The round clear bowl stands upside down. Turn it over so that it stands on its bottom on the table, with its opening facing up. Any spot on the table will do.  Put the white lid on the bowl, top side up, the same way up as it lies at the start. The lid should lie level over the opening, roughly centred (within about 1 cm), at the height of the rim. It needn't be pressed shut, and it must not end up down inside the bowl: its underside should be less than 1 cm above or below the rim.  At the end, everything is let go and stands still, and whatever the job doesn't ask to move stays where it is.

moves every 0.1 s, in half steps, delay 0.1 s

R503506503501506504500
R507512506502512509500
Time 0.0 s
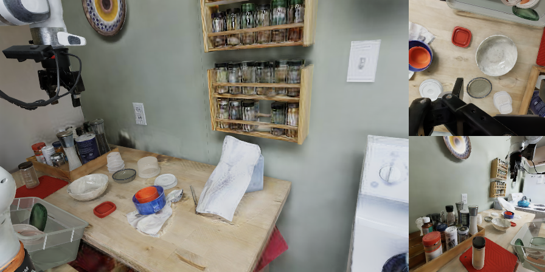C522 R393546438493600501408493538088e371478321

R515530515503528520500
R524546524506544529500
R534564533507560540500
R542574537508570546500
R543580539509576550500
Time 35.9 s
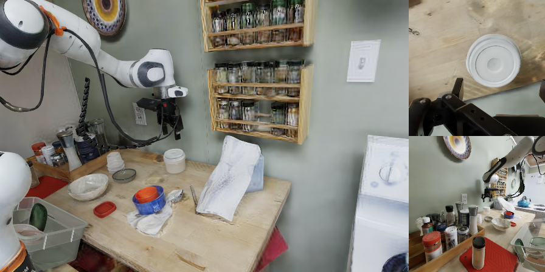C522 R461599491501600500435501576088e394494400

hold
hold
hold
hold
hold
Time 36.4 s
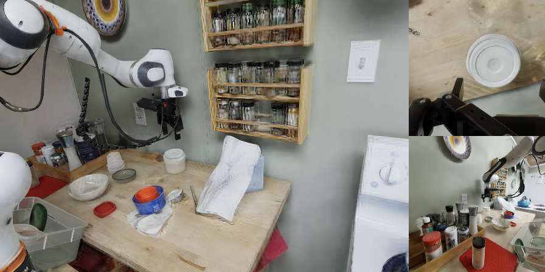C522 R461599491501600500435501576088e394494400

hold
hold
hold
hold
hold
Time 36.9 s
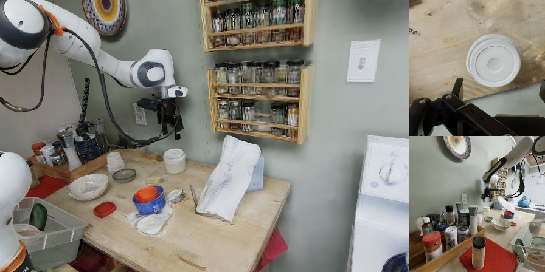C522 R461599491501600500435501576088e394494400

done
